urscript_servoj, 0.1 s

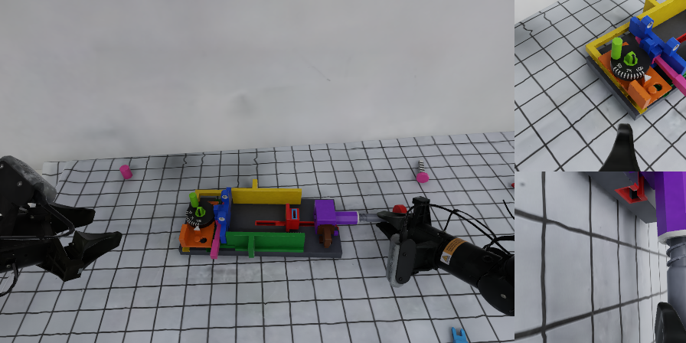R joints 3 112 -27 -32 -58 -70, 381 -194 53, 79 45 -43, 48 -2 87, 16. L joints 35 66 -39 -59 62 99, 276 274 207, 60 -49 -63, -63 -78 0, 59. Camera 24 39 577, 69 2 -72, -1 -100 -4
servoj([0.0541, 1.9550, -0.4746, -0.5499, -1.0059, -1.2247]) # right
rq_move(215) # right
servoj([0.6028, 1.1564, -0.6796, -1.0353, 1.0855, 1.7281]) # left
rq_move(105) # left

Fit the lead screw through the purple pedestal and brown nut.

servoj([0.0572, 1.9580, -0.4803, -0.5651, -1.0062, -1.2225]) # right
rq_move(255) # right
rq_move(103) # left
